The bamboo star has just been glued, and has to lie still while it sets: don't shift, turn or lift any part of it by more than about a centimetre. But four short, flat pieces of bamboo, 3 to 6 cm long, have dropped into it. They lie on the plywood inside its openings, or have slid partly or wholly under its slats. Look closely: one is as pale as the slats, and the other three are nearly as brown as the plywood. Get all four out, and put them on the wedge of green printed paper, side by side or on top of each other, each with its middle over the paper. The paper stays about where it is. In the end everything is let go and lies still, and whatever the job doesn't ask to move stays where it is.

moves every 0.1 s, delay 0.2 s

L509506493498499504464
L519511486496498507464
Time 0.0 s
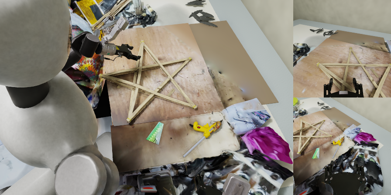C560 R554656266535559572590501456070e457630193 L488686424569559542553499415069e376675368

L529511480494498507475
L530512480493497508493
L525510484495498507500
L525510484496498507500
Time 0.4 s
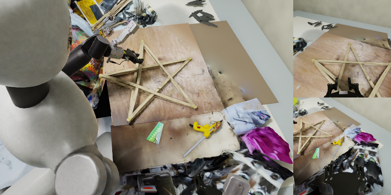C560 R554656266535559572590501456070e457630193 L494692418560569540556498417034e388677368

L527513481494498509500
L527511481494499507500e537497504
L526510483495498507500
L527513481494497508500
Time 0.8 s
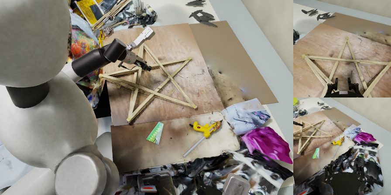C560 R554656266535559572590501456070e457630193 L504697411550579536560499420034e403677371

L528512480494499504500e536497483
L515506489497500502500
L504502497
hold
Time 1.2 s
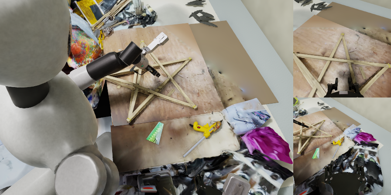C560 R554656266535559572590501456070e457630193 L513702405542585532562498422034e416676368

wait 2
L502501498499505501500
L503501497499509502500
L501501502500512503500
L503502500499515504500e489476553
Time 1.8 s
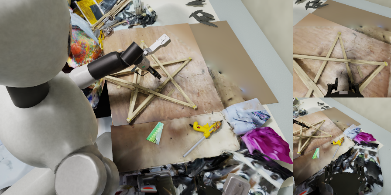C560 R554656266535559572590501456070e457630193 L515703403543586528558497419034e416674371

L502502504500516505500e491469555
L501501507502516504500
L501501504501516504500
L502502502501516505500e502458541
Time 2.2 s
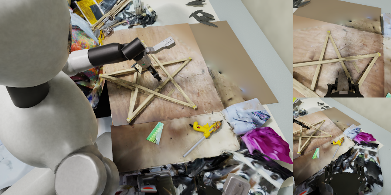C560 R554656266535559572590501456070e457630193 L517704401544589515538497408034e414665390

L502501505501515505500
L502500506502515505500
L503501503502516504500
L503500503502516504500
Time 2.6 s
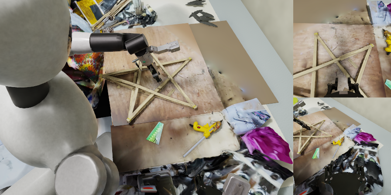C560 R554656266535559572590501456070e457630193 L518705399540591503515497401034e415650404

L502501503501515505500e515460514
L504501503502515505500e518458512
L504500505503516504500
L505500500502516504500
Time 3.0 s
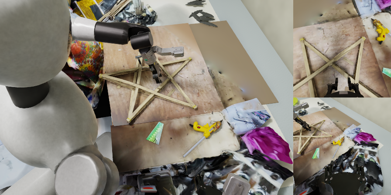C560 R554656266535559572590501456070e457630193 L519706397534594494491497400034e420635410

L505500500503516504500
L505501499503516504500e523469495
L505501499503516504500e524472493
L505500501504517503500
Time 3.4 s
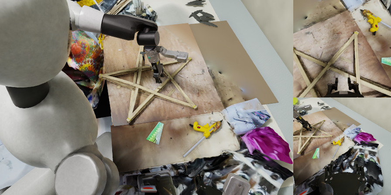C560 R554656266535559572590501456070e457630193 L521707397526596488467498406034e429623411

L505501498503517503500
L504502498503516504500
L505502498503516504500
L505502498503516503500
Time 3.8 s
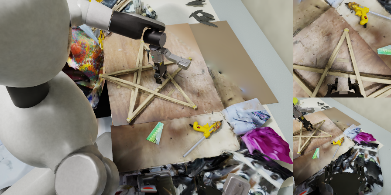C560 R554656266535559572590501456070e457630193 L522708396518597486445499417034e437614407

L505502498504516503500
L505502497504516503500
L505502496504517502500
L504502497504517502500
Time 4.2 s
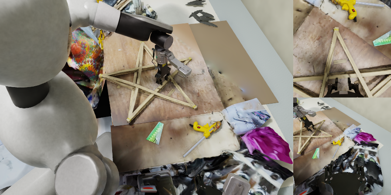C560 R554656266535559572590501456070e457630193 L524709394510599487427499432034e445612401

L504502497504516503500
L505502497504516502500
L505503496504516502500
L503503497504516502500
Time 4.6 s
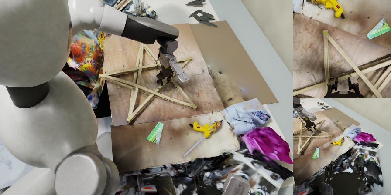C560 R554656266535559572590501456070e457630193 L526710393504599491412499452034e451611396

L504503496504517502500
L504503496504516502500
L504504495504516501500
L503504496504516501500
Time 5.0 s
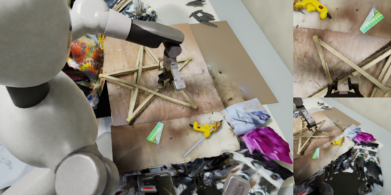C560 R554656266535559572590501456070e457630193 L528710392500600497403499478034e456612390

L503503497505516500500
L504503496505517500500
L504502495504517500500e502505497
L504502496504516500500e501505498
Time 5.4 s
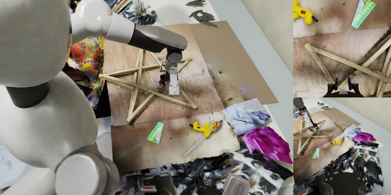C560 R554656266535559572590501456070e457630193 L529712391500600503400500499034e458612387

L503504493502516500500
L504504494503517499500
L503503494504517499500
L503502495504516499500
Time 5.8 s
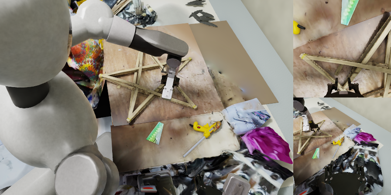C560 R554656266535559572590501456070e457630193 L531713390502600509403500523034e459613386

L504502495504517499500e498503503
L504503496504517498500e496505505
L502504493501513498500
L501503496502512499500
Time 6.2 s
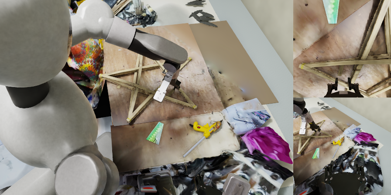C560 R554656266535559572590501456070e457630193 L533713389507599515412500547034e459612386

L501501499502509499500
L500501499501506499500e496506505
Le496507505
L498502498
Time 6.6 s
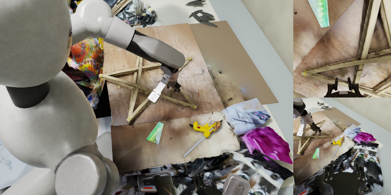C560 R554656266535559572590501456070e457630193 L535714387512598516420500560034e458612387

L499501499
hold
hold
hold
